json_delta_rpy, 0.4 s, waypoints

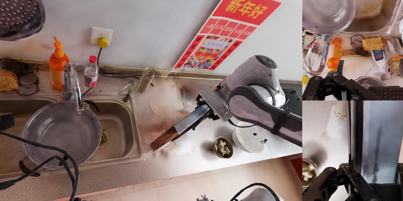R 424 -333 239, -1 -1 -100, 88 47 -1, 54. L 352 373 401, 50 1 -86, -3 100 0, 88. Camera 158 195 828, 45 -40 -80, -20 -92 35

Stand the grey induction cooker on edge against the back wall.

{"right": {"position": {"x": 105.5, "y": -51.3, "z": 6.2}, "rotation": {"roll": 0.3, "pitch": -0.3, "yaw": -13.3}, "grip": 0.18}}
